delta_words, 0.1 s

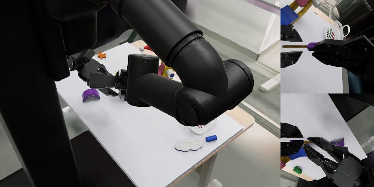R -60 714 789, -18 78 60, 3 -61 80, 11. L -86 748 824, 77 61 -19, -47 34 -81, 26. Camera 898, 0 68 73, 100 0 0

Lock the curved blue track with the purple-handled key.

R close 11 L right 4 down 6 tipaway 0 close 1
